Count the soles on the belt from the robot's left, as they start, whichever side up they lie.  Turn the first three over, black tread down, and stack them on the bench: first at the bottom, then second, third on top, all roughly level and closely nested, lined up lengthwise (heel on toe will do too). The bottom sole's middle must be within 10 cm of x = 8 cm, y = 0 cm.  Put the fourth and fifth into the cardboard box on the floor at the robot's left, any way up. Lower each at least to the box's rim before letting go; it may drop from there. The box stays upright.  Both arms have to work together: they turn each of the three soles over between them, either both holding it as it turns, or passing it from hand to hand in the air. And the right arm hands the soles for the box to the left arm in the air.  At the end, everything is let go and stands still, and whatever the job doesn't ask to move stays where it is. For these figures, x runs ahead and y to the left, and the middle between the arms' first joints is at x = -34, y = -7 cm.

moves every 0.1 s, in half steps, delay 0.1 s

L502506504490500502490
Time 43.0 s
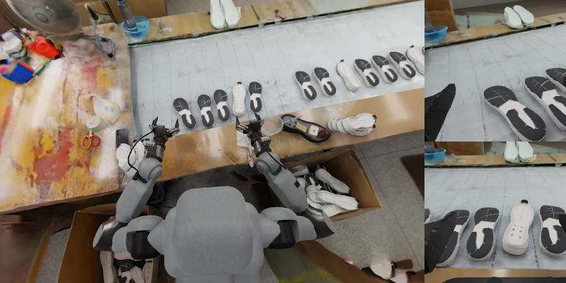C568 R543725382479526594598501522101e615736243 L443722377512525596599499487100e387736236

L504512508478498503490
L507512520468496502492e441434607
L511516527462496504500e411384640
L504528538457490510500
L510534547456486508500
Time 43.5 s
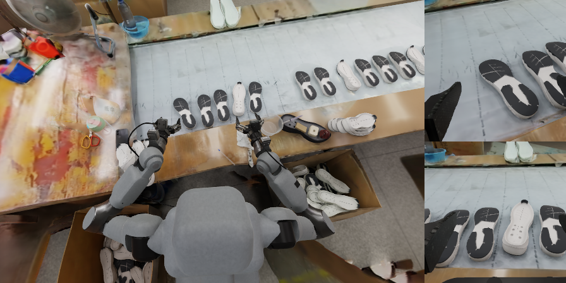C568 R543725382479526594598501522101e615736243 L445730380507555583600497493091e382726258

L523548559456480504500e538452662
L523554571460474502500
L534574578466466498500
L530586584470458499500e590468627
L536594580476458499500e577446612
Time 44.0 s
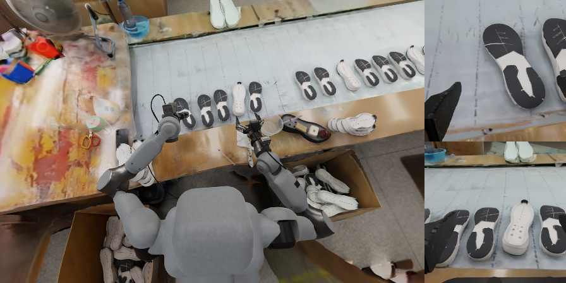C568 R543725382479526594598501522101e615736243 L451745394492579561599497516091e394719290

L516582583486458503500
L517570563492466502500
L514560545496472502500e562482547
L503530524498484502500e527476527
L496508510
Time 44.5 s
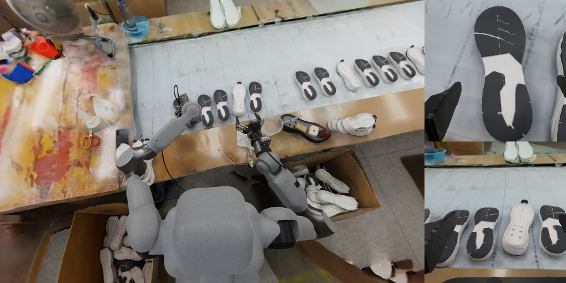C568 R543725382479526594598501522101e615736243 L458763409476584548589500545091e411712308

L496498504
hold
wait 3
L496522510
L493546522
L487570525
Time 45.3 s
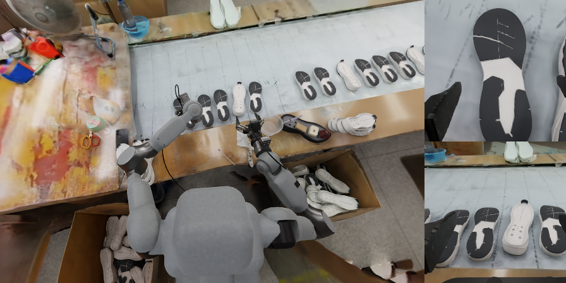C568 R543725382479526594598501522101e615736243 L457766412476584549589499545091e413711310

L487580525e510504502
L487578517e508502502
L485568513
L492554510
L494550504
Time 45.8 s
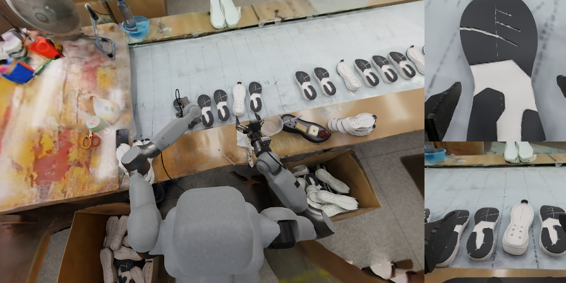C568 R543725382479526594598501522101e615736243 L455783417476584548589500545091e415713310

L496528502500500500462
L498512498500500500462
L500502500500500500470
L500502500500500500482
L500502500500500500482
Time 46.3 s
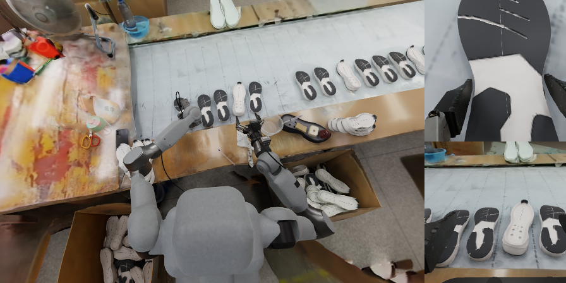C568 R543725382479526594598501522101e615736243 L454786417476584548589500545071e416714310

L500502500500500500482
R494498500496496508490 L500476498
R486494499491494516490 L500450498
R482486503487492525492e517482519 L504406500
R474482503484488533500e527472525 L504380500502502496490
R478480507482488535500 L520370493507506478490
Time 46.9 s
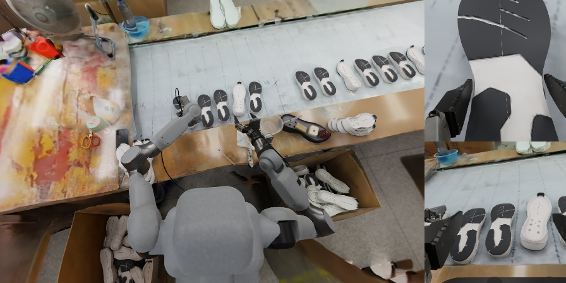C568 R538724382467531589594521528091e616735246 L455773416476585547589500545071e412711309

R474482505480488539500 L529374485512510467490
R472478507480488541500e513484523 L533396478512512459490e418476460
R472480507480486541500e527468525 L541414474512516453490e418484452
R476484507480486537500 L533424474512514453490
R474486507480486539500 L533426472512514453490
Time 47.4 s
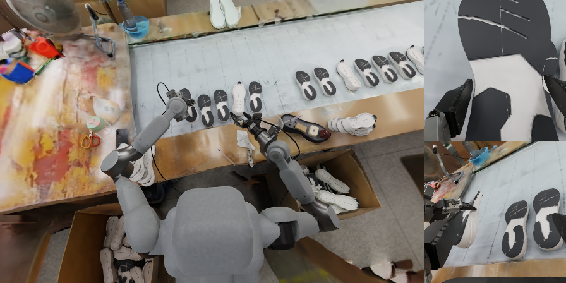C568 R530720382446531578577555531091e619731251 L464751411510583554587467535071e398706302

R472482507480486541500e511484523 L538430470512514453490
R472484507478486541500e521472525 L536430468512514453490
R474488507478486537500 L534430468510514452490
R470488507478486539500 L534430470510514452490
R470486507478486541500e501492524 L531430471510514452490
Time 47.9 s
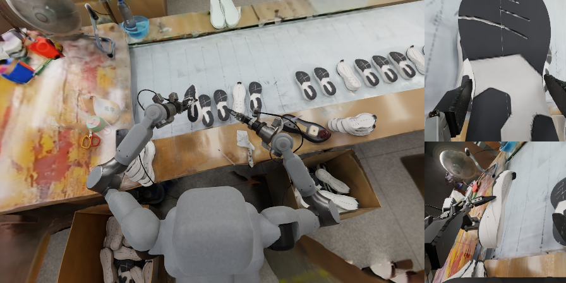C568 R521715382426521564546585526091e619730256 L475734403551564557568429519071e385710288

R470486505478486541500e509484526 L532434469510514452490
R472490507478486537500 L532434469510512452490
R468490504478486539500 L534436468510512452490
R470488505480486537500e491504526 L532438469508514454490
R472490505480488535500e497496526 L529444471508512456490
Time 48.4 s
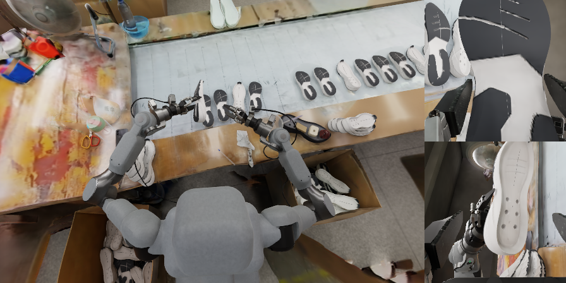C568 R512711382414502551509599512091e616732262 L485716395579530553533406505071e381715277

R480496505485490525500 L519454483506508466490
R482498503489492519500 L519468483503508474490
R492496504495496512500 L508478494503504486490
Re508490504 L502492498
Re512486503 L500494500
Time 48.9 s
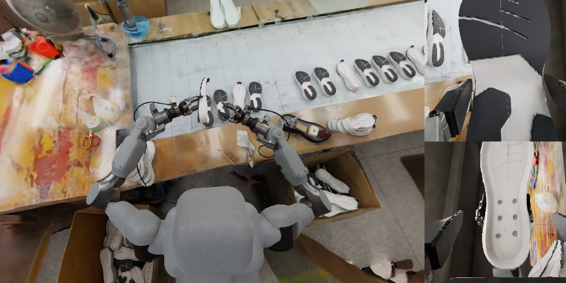C568 R508709382411490545490599502091e615732266 L489708392587509549511401500071e383720274

L502494500
L502494500
L500494500
L500496500
hold
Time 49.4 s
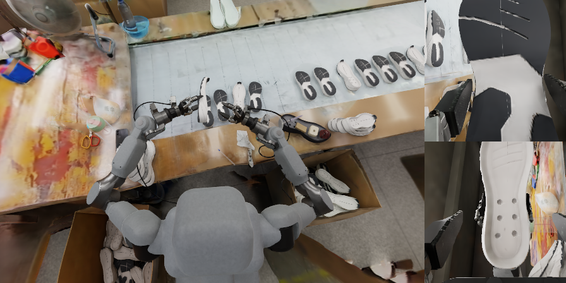C568 R508709382411490545490599502091e615731267 L489708392587509549510401500071e383720274

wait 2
R478500503
R456500506
R432500503498500500500
R424496502e472512535
R428492499e474508535
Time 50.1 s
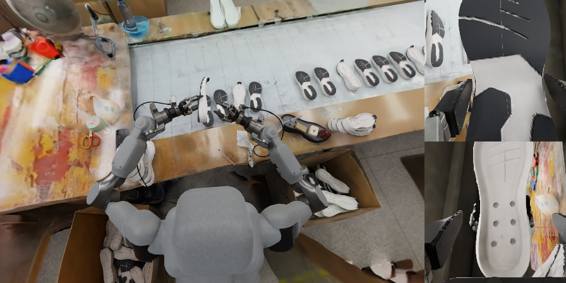C568 R498710385412491546490600501091e611734271 L489708392587509549510401500071e383720274

R436492499
R446496499
R454494500
R476496499500500500462
R490498500500500500462
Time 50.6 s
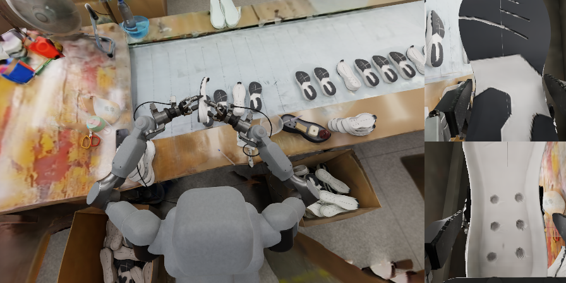C568 R487708385412491546490599501086e606736276 L489708392587509549510401500071e383720274

R498502498500500500471e508492504
R498502498500498500482e508492504
R498502498500498500482
R498502498500500500482
hold
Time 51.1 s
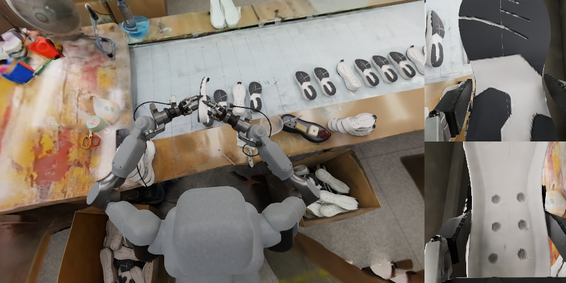C568 R486708385412490546490599501071e606736277 L489708392587509549510401500071e383720274

hold
hold
hold
L500500500500500500521
L500500500500500500521
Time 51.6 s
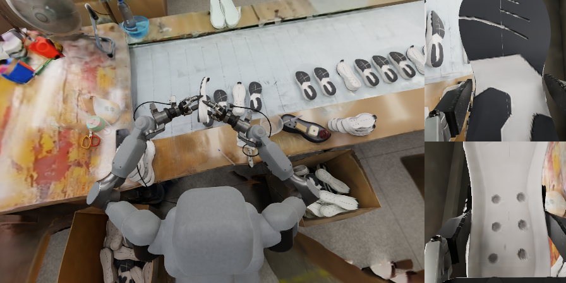C568 R486708385412490546490599501071e606736277 L489708392587509549510401500073e383720274

L500500500500500500517
R502496502 L498504500500500502506
R502494502
R502494502
R502496502
R521502487500500496490 L474500499
R541508472 L450496496
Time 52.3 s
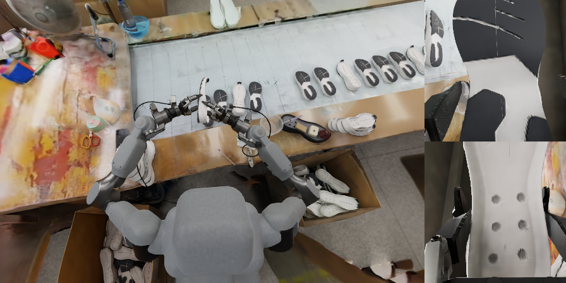C568 R487709384411491546491600501071e608734276 L489707391588509548511401499090e381719272

R532530460497500478490 L412494502500492502500
R510548450494502460490 L394496503502486504500
R491546445496500452490 L377496508502478508500
R479544445496498452490 L373496510502472510500
R474546449496500452490 L379494512504472510500
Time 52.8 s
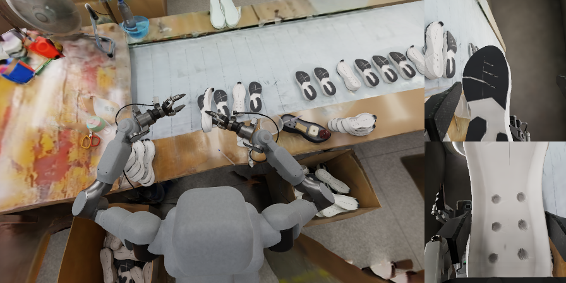C568 R491721374415523547524597496071e616727274 L462706393579512560515401500090e373712262

R476546451496500450490 L389498509504476508500
R474546449496500450490 L414500508502480506500
R472542451496500452490 L432500507500484506500
R470544449496498452490 L468498500500492504500
R472544451496498450490 L488498499
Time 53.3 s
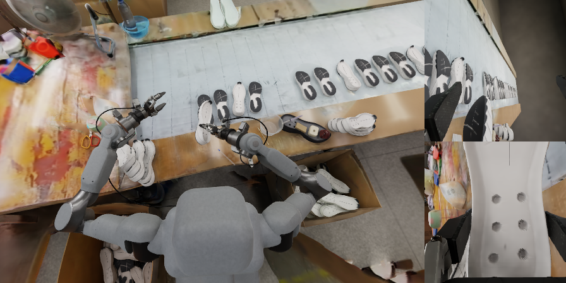C568 R487736362436561547565575490071e610723288 L442705395568516572521402501090e367705252

R474546453496498450490
R472546453496498452490
R474550453494500452490
R476552455494500450490e429352637
R480552459497500448490e421268648
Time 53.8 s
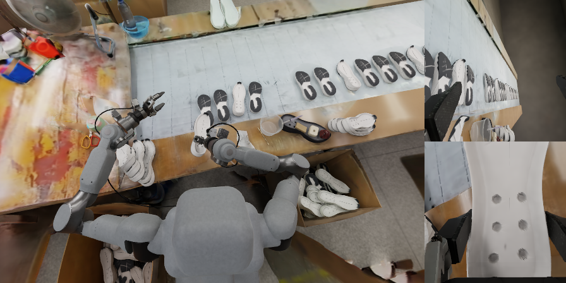C568 R480749349468585541590541486071e588713311 L442705394568516572521402502090e367704252

R495550474501500440490e380252624
R497558480503500444490
R499566486502502452490
R502570490499502470490
R504562504503502486490
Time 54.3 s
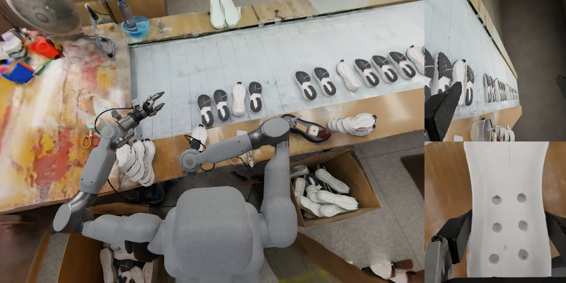C568 R478764341504592540599502486071e563677332 L442705394568516572521402502090e367704252

R506538504e484502501
R502518496e492494502 Le504510500
Le504510500
hold
hold
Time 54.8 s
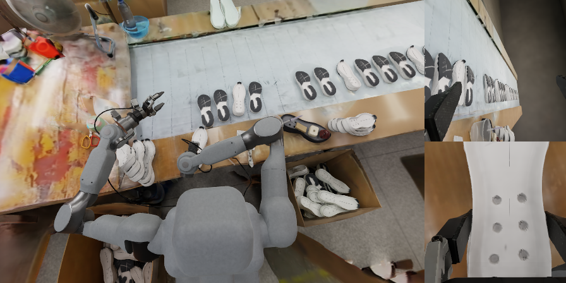C568 R479769341506591540599500485071e558677332 L442705394567516572521402502090e367705252

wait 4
R500512500
R500522500
R502528498498500500490
R502524498
R502514500498500500521
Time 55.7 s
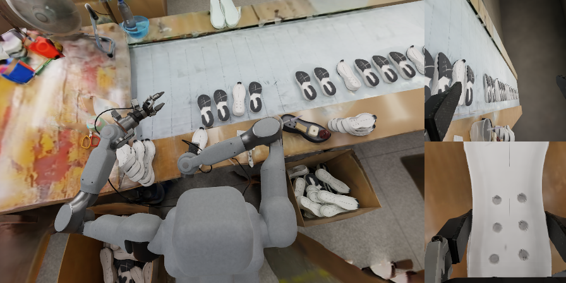C568 R478772341506591540599500485071e558678332 L442705394568516572521402502090e367705252

R502506500498500500521
R502502500500500500517
R502502498500500500505e500494500
R502504498
hold
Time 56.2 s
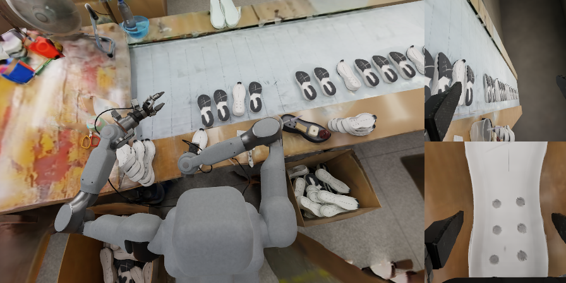C568 R479774342506592540599500485090e558678332 L442705394568516572521402502090e367705252

hold
hold
R500478498
R500454498
R501426524502498500500
R506416544506494500500
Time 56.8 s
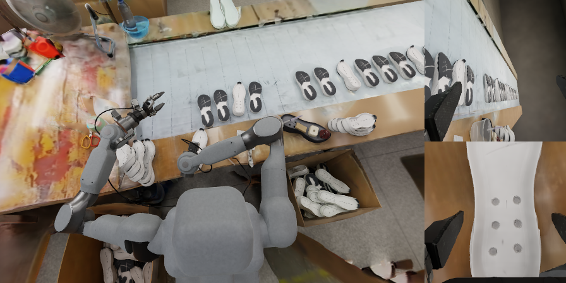C568 R479768341506592539599499486090e559676332 L442705394568516572521402502090e367705252

R514446585512490503500
R521482611514486503500
R530504626514488501500
R530504626514488499500
R530506626514488499500
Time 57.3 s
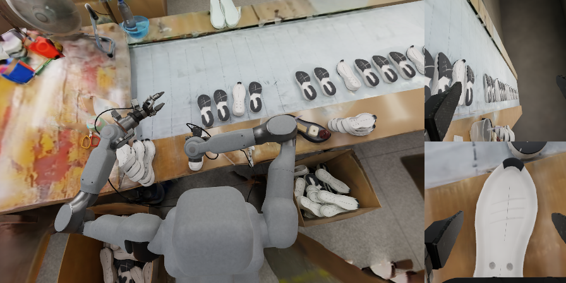C568 R482760368499587550600501500090e570670330 L442705394568516572521402502090e367705252

R530506628514488501500
R534506628514488501500
R534506628514488499500
R532506618514488499500e526526493
R531504610512490501500e524532493
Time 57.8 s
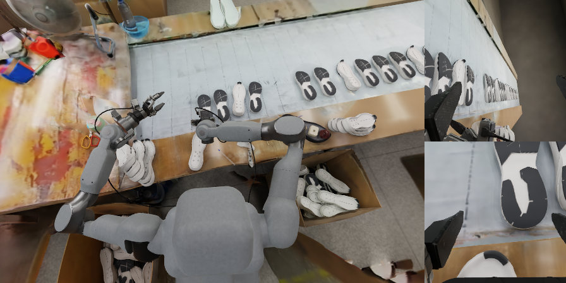C568 R487761395491580559599501514090e577670329 L442705394568516572521402502090e367705252

R524510583508494502500
R519504567508496500500
R512504535
R509504512
hold
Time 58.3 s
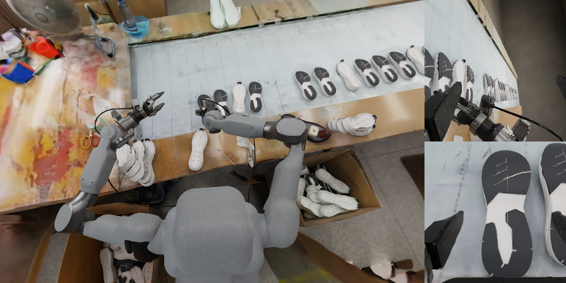C568 R491762411488576564598500519090e579675328 L442705394568516572521402502090e367705252

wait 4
R499522516
R498546532
R502572542
R502580548498504500500
R504576538
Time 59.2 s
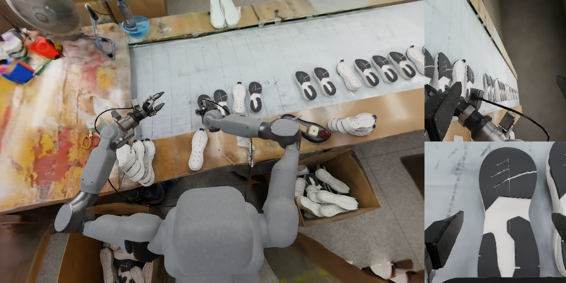C568 R490774419487576563598501519090e575681329 L442705394568516572521402502090e367705252

R503568528e476558499
R503558518e484556495
R500554510
R498526506500500500462
R500506502500500500462
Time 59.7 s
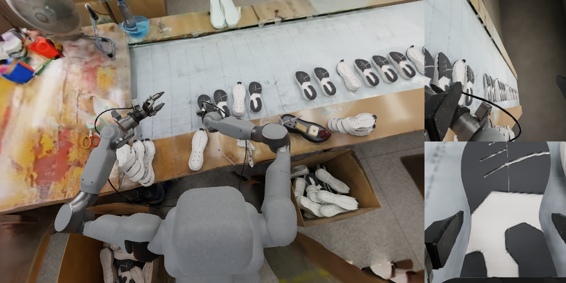C568 R490787423489577563598500518081e570690329 L442705394568516572521402502090e367705252

R498498502500500500472
R498498502500500500482
R500496502500500500482
R500496502500500500482
hold
R500472500
R500444498
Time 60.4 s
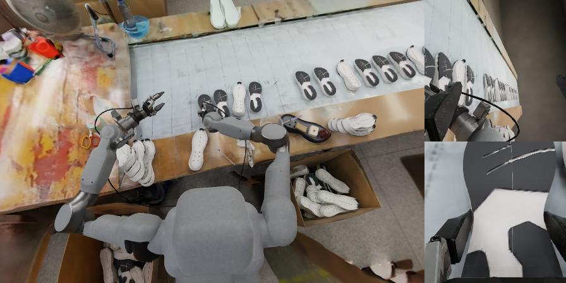C568 R490786423489577562598500518072e571689329 L442705394568516572521402502090e367705252

R498404498502500504490
R496380496502500506490
R495376484501502522490e573476482
R493380472498502540490e598496467
R500410460494502550490
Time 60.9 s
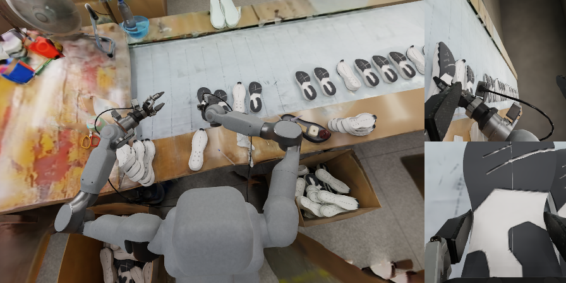C568 R490763421481576563598510517072e581683327 L442705394568516572521402502090e367705252

R494428458495502552490
R494440454493502552490
R494442454493502552490
R498438460495502552490
R498438458493502552490e565540441
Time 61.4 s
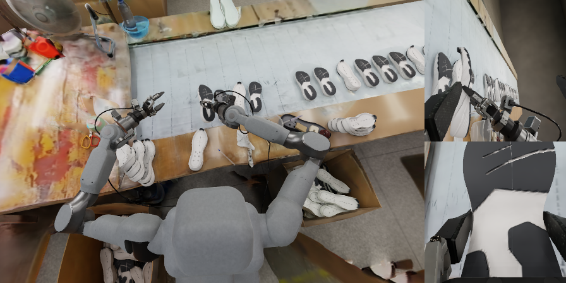C568 R490745411450563560583554512072e603686315 L442705394568516572521402502090e368705252

R500440458493502552490e557544439
R498438458495504554490
R500440458493504552490 L521506489500500496500
R500440456493502552490 L541512476500500490500
R502438460495502552490 L572520455501502486500
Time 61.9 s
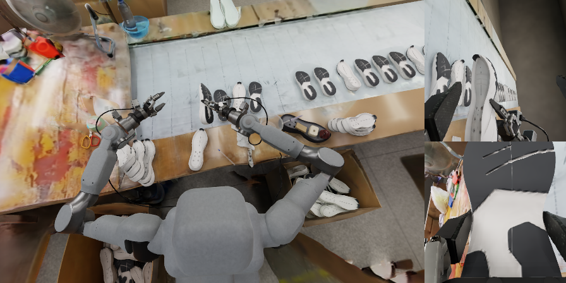C568 R490730401428537559549587507072e616695301 L444705393567514573519402501090e368706251

R502444458494504550490 L589526444499502482500
R502446460494504548490e516544455 L599528437499504480500e519550473
R500446460496502546490e510550456 L601528437499504482500e527562475
R501458470494502538490 L579518450499502484500
R501470478497500528490 L562512461499502486500
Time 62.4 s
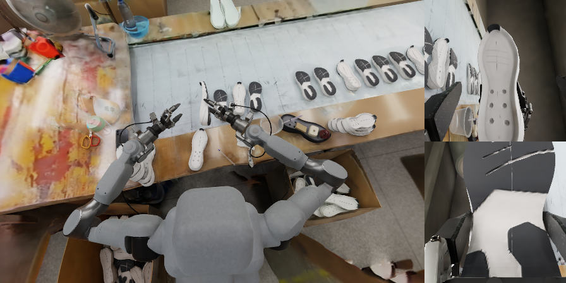C568 R490715392420506560509600501072e622703290 L465711381569504572504400501090e371715245

R501480488499500514490 L531508479500500494500
R502494494e500514490 L514504491
R502496498e498510494
R500496498
R496496498
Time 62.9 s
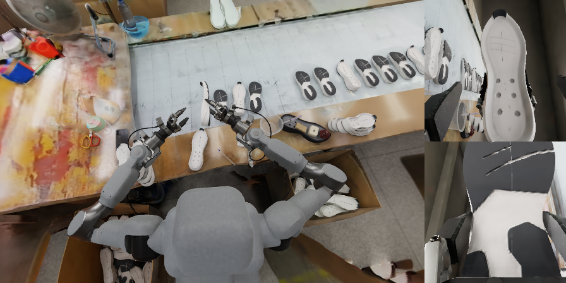C568 R491713390420500560500600500072e622706287 L471713377570501572500400501090e373718244

R496496498
R496496498
hold
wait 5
L522498501
L546498504
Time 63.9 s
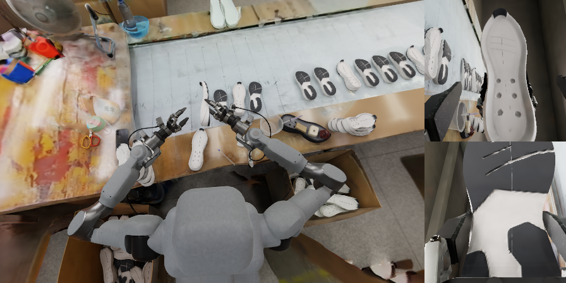C568 R490712390420500560500600500072e622706288 L471713378569501572501400501090e374720245

L570494505
L578492508
L574492508500502496500e548554540
L566494507e546548536
L552498511
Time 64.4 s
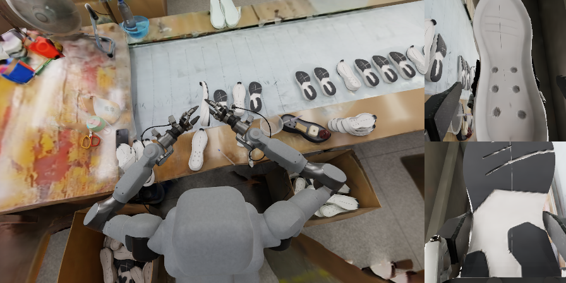C568 R490712390420500560500600500072e622706288 L487712380569501572500400501090e381728252

L542498510
L522500507498500500462
L508500502498500500462
L500500502500500500471
R500504498 L500498500500500500479
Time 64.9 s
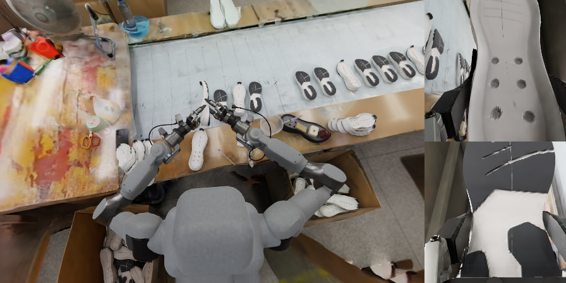C568 R490712390420499560500600500072e622706288 L493712381570501572500400502074e386733257

R500504498 L500498500500500500479
L502498500500500500479
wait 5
R498502498500500500520
R498502500500500500520
R528502499500500498516 L479500487
R558498501500502498505 L457504472500500504490
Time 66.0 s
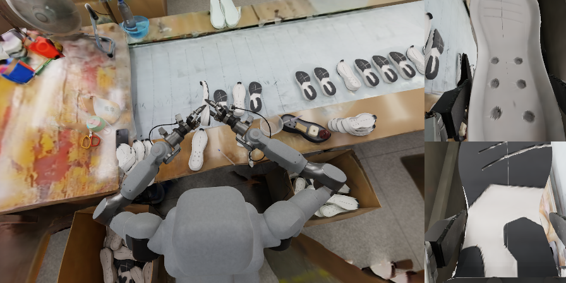C568 R490713389419500559500600500088e622706287 L493711381570501572500400502074e385732257

R583516518503502482500e530486455 L454524462501502522490
R585534526504500468500e526484461 L466534454500506536490
R584544546506504456500 L478542455500508544490
R570550551506502450500 L486542457500508548490
R558546553508500450500 L492542458500508550490
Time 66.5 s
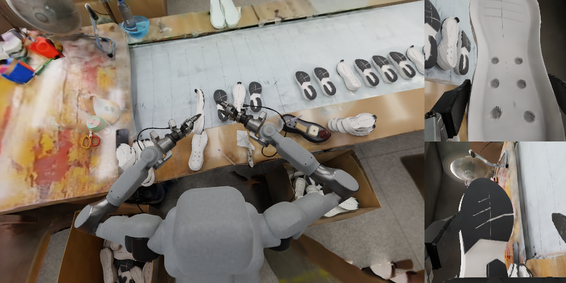C568 R507722393421520558526597502090e628701281 L485719371570520569526403502074e375721250

R559548555509500448500 L494540458502510550490
R554550553507500448500 L494542458502510548490
R548546552506500450500 L492544460500510548490
R536548552506500450500e474506541 L492542458500510550490
R526548549507500448500e468510548 L492540460500508550490e507502530
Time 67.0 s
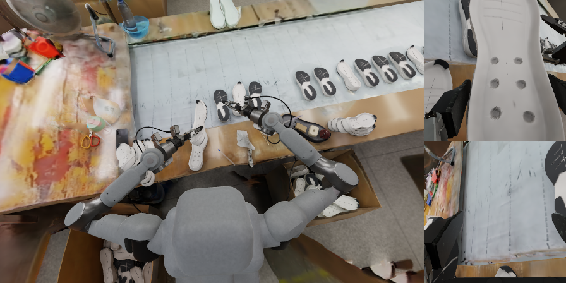C568 R521739405440554559571569508090e624698289 L482733360557553563569428498074e372713255

R508546546506500450500 L496540458500510548490e514512537
R500546548508498450500 L500540456500510546490
R486550543506498450500 L496540458502510546490
R482550543506500450500 L498540458500512548490
R476546541506498452500 L498542458500510548490
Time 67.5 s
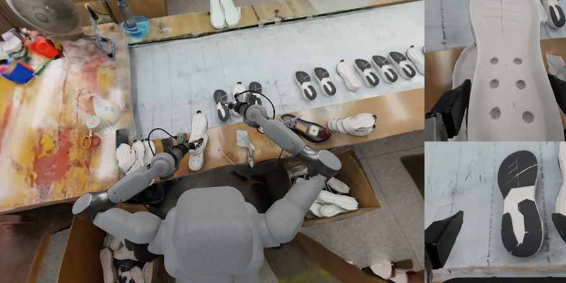C568 R521753416470573562595529512090e612699304 L478744350533573560593465492074e376715266

R480546539504498454500 L500540460500510548490
R486536535504500464500e437480555 L500554458498510544490e531496566
R491526528503500474500e452476542 L500564466500510538490e512444581
R503510520503502486500 L495568478499506526490
R502498510 L492564490499504514490
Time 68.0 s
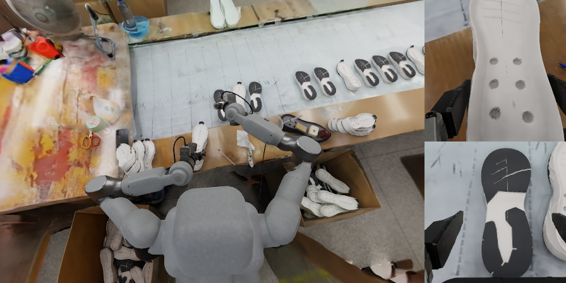C568 R517762421490577563599501515090e598697316 L478755342512580559599496486074e382714280

R504494506 L494540496
R500494506e500486504 L494522494e498494504
R500494506e500486504 L494506500e498490506
R502492506 L494504502
R500496504 L494502502
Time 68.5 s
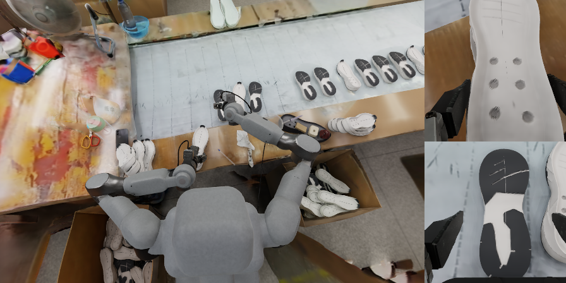C568 R518762422491577564599500514090e597696317 L478761341510581558599499485074e382712282

L494502502
L496502500
L496502500
hold
hold
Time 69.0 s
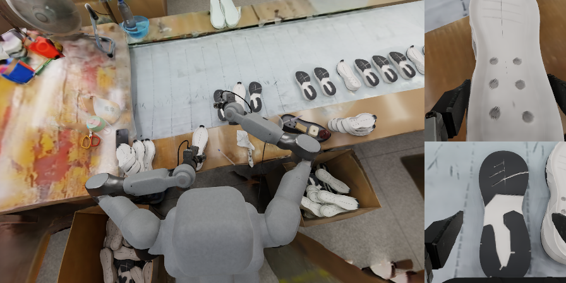C568 R518762422491576564599500514090e596696317 L478762341509581558599500485074e382712281

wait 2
R497522514 L498512500
R497546528 L496524500
R500574536 L496530496500498500490
R504586540 L496528496
R507582530 L500516496500500500518e496486508
R509574522 L500506498500500500518e495478514
